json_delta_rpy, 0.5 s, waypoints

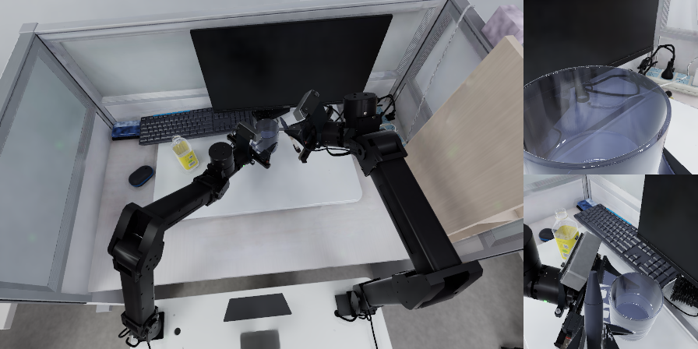R 405 -130 338, 49 75 -44, 82 -57 -4, 10. L 488 -75 195, 66 -74 -12, -74 -67 1, 74. Camera 10 -31 881, 45 -3 -89, -10 -99 -2

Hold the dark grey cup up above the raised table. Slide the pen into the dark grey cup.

{"right": {"position": {"x": 68.3, "y": 35.8, "z": 36.9}, "rotation": {"roll": 13.6, "pitch": -10.8, "yaw": 4.4}, "grip": 0.00}, "left": {"position": {"x": 0.1, "y": -0.1, "z": 0.0}, "rotation": {"roll": 0.1, "pitch": 0.1, "yaw": 0.0}, "grip": 0.69}}
